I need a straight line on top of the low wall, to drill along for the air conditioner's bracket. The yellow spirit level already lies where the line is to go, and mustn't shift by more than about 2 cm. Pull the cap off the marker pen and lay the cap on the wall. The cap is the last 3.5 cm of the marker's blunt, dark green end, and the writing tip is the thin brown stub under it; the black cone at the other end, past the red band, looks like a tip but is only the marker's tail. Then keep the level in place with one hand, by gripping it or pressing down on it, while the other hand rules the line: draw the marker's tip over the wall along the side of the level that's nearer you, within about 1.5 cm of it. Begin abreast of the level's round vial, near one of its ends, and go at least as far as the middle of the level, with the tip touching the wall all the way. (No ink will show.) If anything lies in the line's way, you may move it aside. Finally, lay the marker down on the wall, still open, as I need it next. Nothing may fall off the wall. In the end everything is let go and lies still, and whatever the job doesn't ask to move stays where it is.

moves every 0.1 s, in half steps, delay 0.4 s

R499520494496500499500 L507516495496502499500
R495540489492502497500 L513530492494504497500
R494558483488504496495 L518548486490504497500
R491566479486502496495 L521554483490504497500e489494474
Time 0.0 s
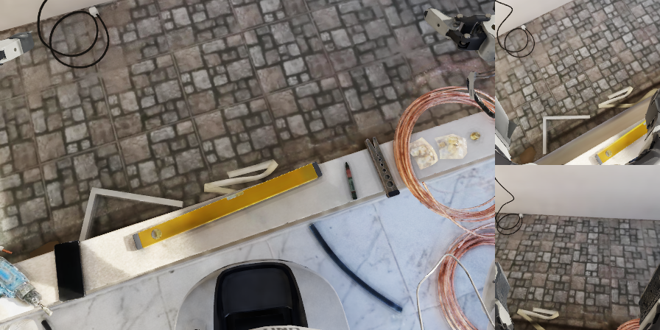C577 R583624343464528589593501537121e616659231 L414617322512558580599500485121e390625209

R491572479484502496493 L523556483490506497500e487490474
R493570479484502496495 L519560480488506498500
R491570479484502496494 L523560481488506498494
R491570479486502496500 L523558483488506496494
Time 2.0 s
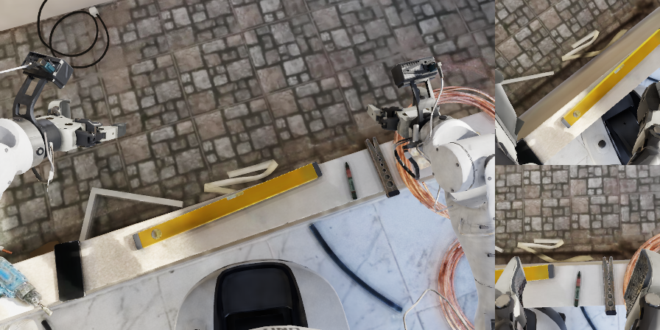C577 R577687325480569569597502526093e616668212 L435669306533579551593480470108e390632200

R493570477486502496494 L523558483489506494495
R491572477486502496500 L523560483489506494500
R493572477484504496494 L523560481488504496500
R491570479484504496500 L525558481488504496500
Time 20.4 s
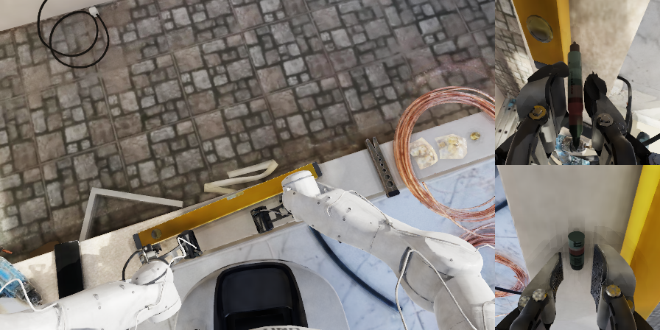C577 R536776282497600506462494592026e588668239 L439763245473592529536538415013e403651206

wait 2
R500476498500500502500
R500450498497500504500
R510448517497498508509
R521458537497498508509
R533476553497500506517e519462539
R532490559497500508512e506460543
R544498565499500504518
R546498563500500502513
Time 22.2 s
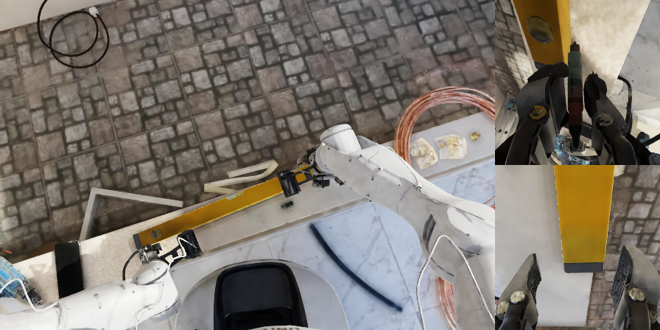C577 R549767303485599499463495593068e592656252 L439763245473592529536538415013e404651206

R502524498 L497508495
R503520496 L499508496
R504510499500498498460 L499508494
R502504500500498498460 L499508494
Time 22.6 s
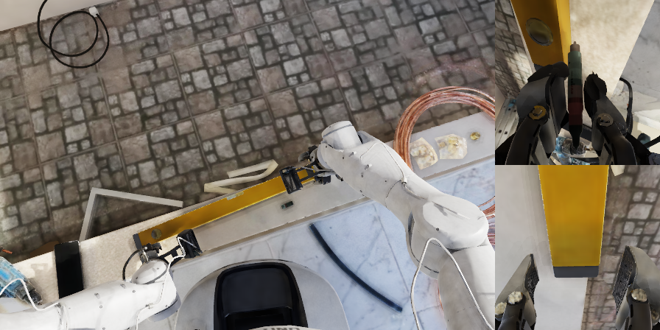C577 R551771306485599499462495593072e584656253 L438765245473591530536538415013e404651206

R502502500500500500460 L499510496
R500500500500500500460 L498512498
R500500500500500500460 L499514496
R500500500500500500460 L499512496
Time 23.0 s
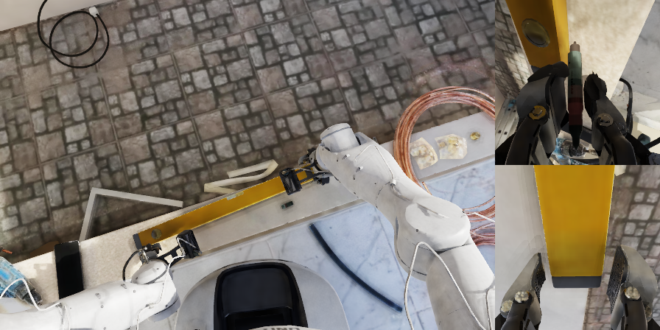C577 R551774306485599499462496592054e579657253 L438766245473591530536538415013e404652206

L501508496
L501506494
L501506492
L501506492
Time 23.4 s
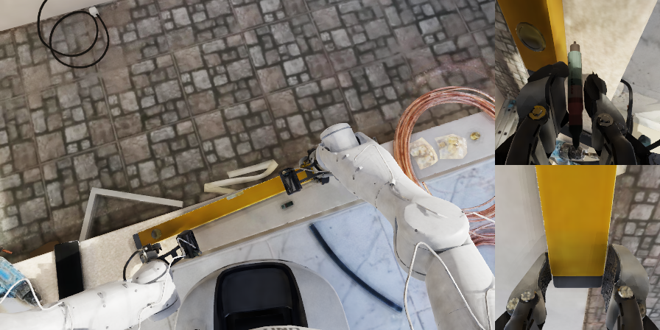C577 R551774306485599499462496592048e579657253 L438768245473591530536539415013e405653206

L501506492
L501506492
L501504492
L501504492
L501506492
L501506492
L501504492
L501504492
L501504492
L513504496
L524504499
L534502501
L536502503
L532502504
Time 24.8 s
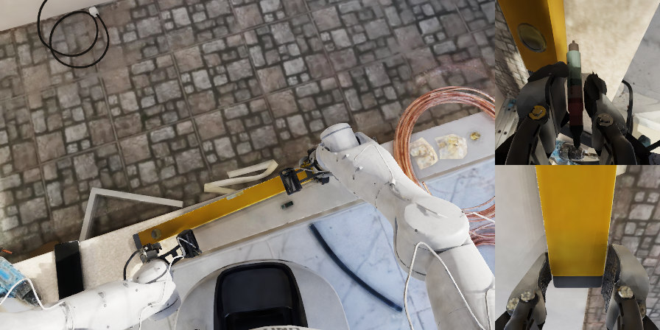C577 R551774306485599499462496592048e579657253 L438768246472591530536539415013e406653206

L531502506
L531502506
L531502508
L529502508
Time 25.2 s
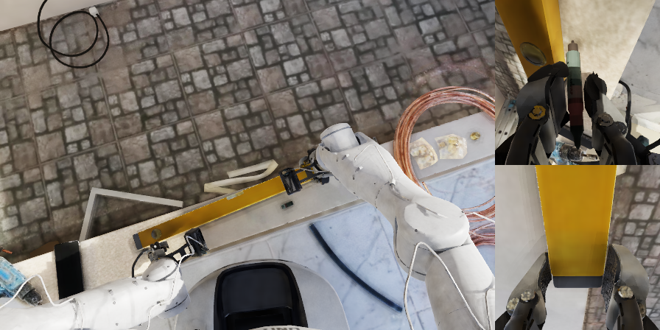C577 R551774306485599499462496592048e579657253 L444768247472591530536539415013e409655208

L529502508
L529502508
L531502508
L529502508
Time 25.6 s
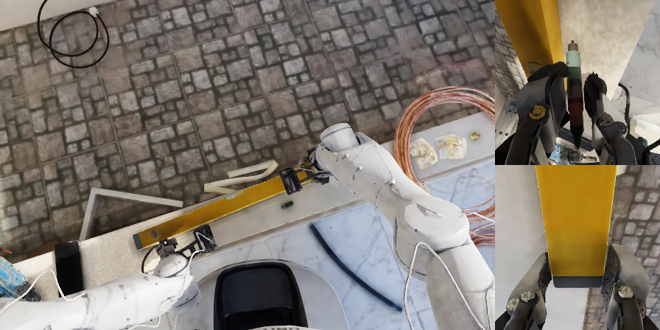C577 R551774306485599499462496592048e579657253 L449768249472591530536539415013e413657210

L529502508
L529502508
L529502508
L529502508
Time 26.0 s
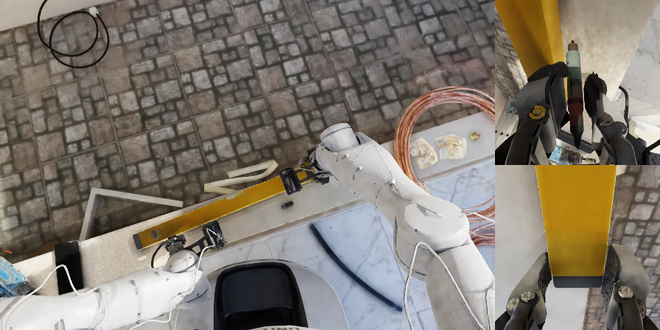C577 R551774306485599499462496592048e579657253 L454768251472591530536539415013e416659212

L527502508
L529502508
L527502508
L529502506
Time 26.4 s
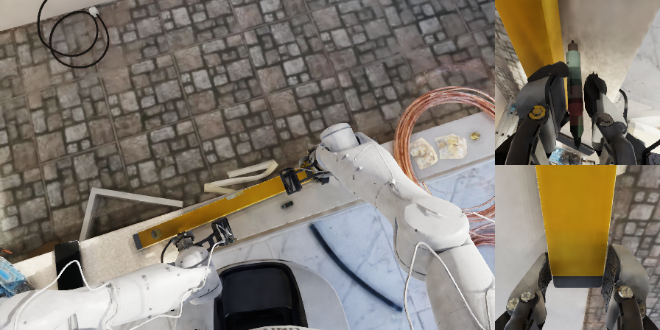C577 R551774306485599499462496592048e579657253 L460768254472591530536539415013e421661214

L527502508
L529502508
L527502508
L527502508
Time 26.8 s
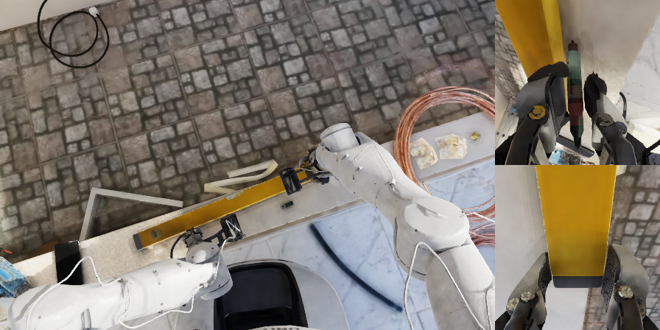C577 R551774306485599499462496592048e579657253 L466768256472591530536539415013e425662216

L527502508
L529502508
L529502508
L527502508
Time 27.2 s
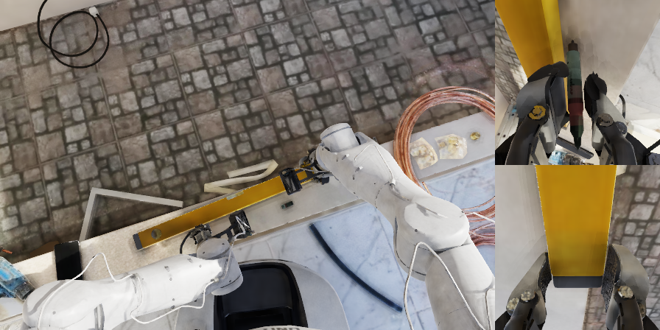C577 R551774306485599499462496592048e579657253 L471768259472591530536539415013e430664218

L527502508
L527502508
L527502508
L527502508
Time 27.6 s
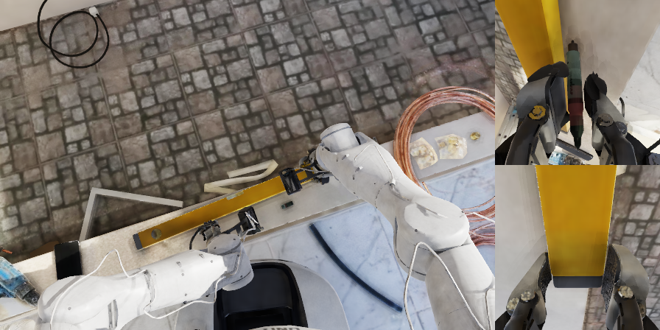C577 R551774306485599499462496592048e579657253 L477768261472591530536539415013e435664220

L527502508
L527502508
L527502508
L527502508
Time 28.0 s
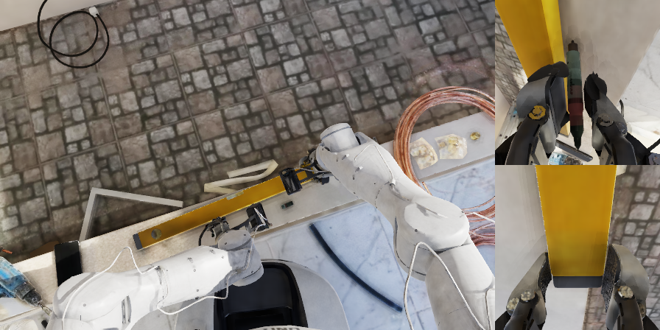C577 R551774306485599499462496592048e579657253 L482768263472591530536539415013e441665221

L529502508
L527502508
L527502508
L516502504
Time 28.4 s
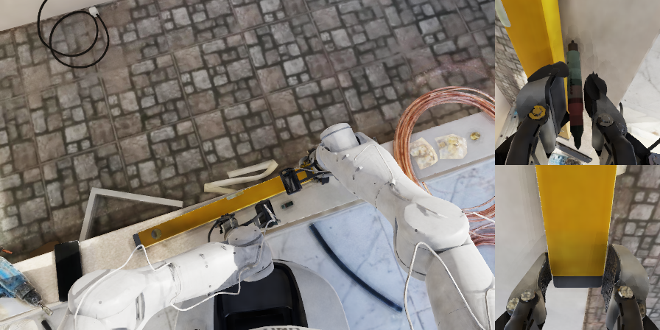C577 R551774306485599499462496592048e579657253 L488768265472591530536539415013e446665222

L514502504
L514502504
L516502504
L510502501
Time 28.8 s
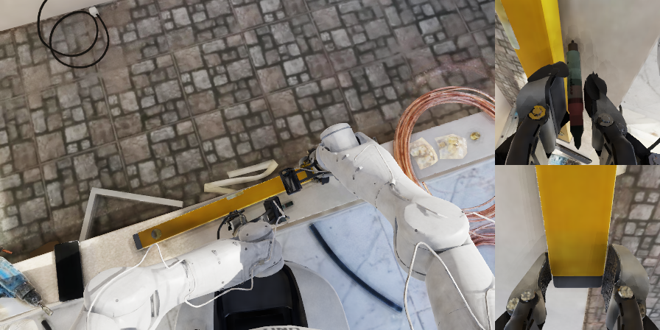C577 R551774306485599499462496592048e579657253 L493768268472591530536539415013e452665223

L510502501
L512502502e515494510
L514502502e517492510
L512502504
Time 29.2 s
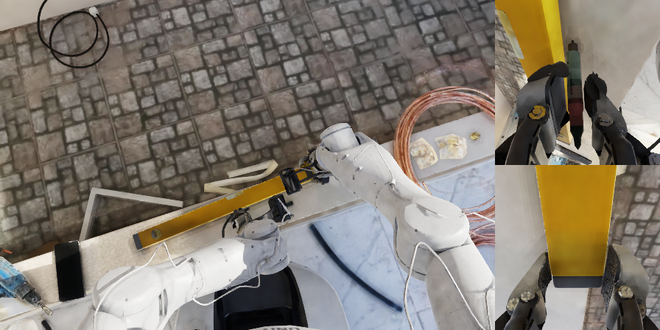C577 R551774306485599499462496592048e579657253 L496768269472591530536539415013e456665224

L506502501
hold
hold
hold
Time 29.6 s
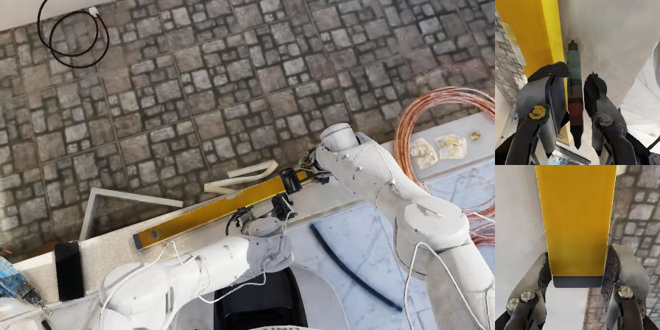C577 R551774306485599499462496592048e579657253 L498768270472591530536538415013e458664225

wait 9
L501484492501500496490
L501466490501502492490
L497474492507504479490
L493492495511504467490
R500500500500500500525 L485504490509504465490
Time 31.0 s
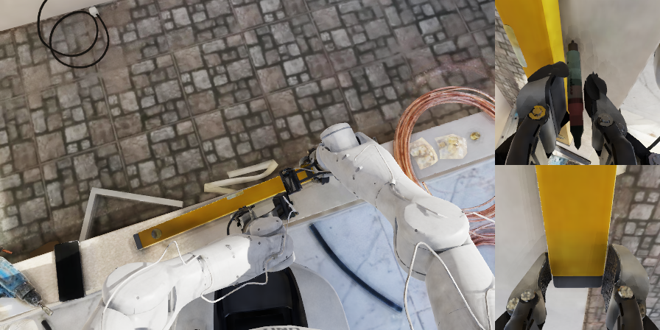C577 R551774306485599499462496592048e579657253 L499768270473591530536539415013e457664225

R500500500500500500525 L488508488509504465490
R500500500500500500522 L488508488509504465490
R500500500500500500506 L485510490509504465490
R502488500 L485510490509502465490
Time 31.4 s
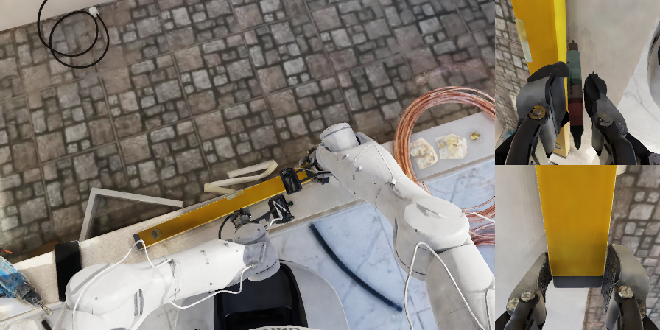C577 R551774306485599499462496592050e579657253 L499765269493593537541536416013e441664223

R504476501 L484510488507502465490
R505462505 L484510488507504465490
R505456505e552468515 L481512491509504465490
R505454505e548464517 L479514491509502467490
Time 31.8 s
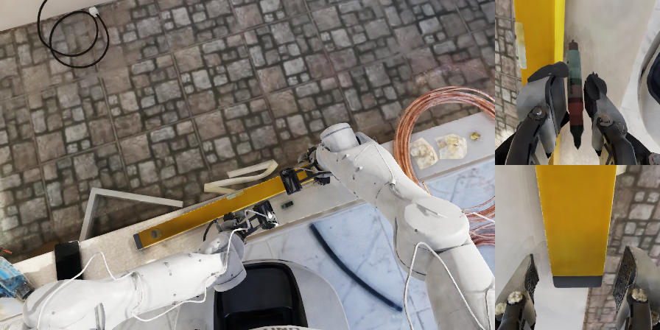C577 R551773305486599498462496592072e581656253 L497766268519588544547531418013e427663216

R511456506 L477518491508502469490
R509456505 L481520491508502471490
R505454505 L481526493506502475490
R505462507 L488526496502500486490
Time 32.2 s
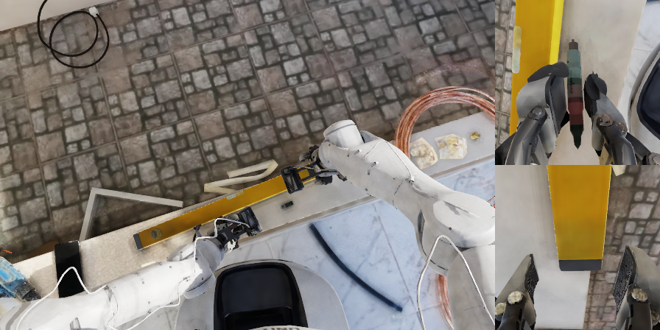C577 R551767305485599498463496593072e590653254 L497767267542577548551524417013e421663210

R503470506e519470511 L494524499501498496490
R503482505e509476511 L500512500
R507492505 L498506498
R504498503 L500502500498500500514
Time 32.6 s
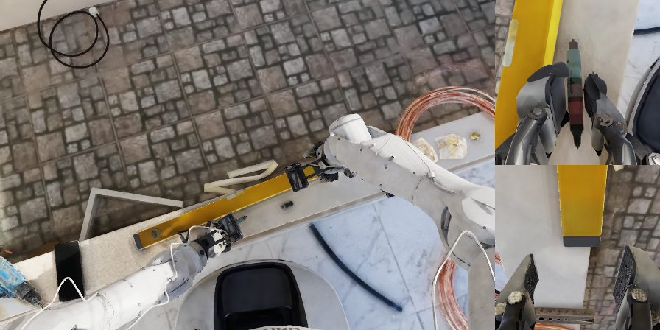C577 R553758305486599498462496592072e597648256 L494771266557564551553519417013e421665205

L500500498498500500512
R504500503 L500500500500500500509
R504500503
hold
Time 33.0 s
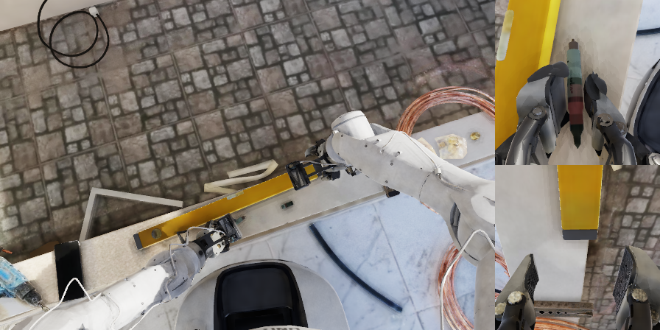C577 R553756306485599498462496592072e599645257 L494773266558563552554518418014e423666205

hold
L496478499
L493458495
L489448492
